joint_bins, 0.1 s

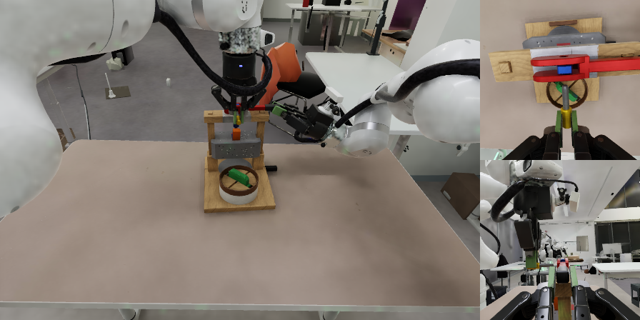R joints 13 37 -13 -104 111 63 -134, 600 -119 231, -8 90 43, 100 9 0, 17. L joints -77 27 52 -78 -20 97 -29, 520 -11 241, 1 -1 -100, 8 -100 1, 14. Camera -78 -1 563, 79 -2 -61, -1 -100 3

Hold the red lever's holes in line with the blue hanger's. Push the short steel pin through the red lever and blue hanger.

128 128 128 128 128 128 128 0 130 129 128 130 127 127 129 0
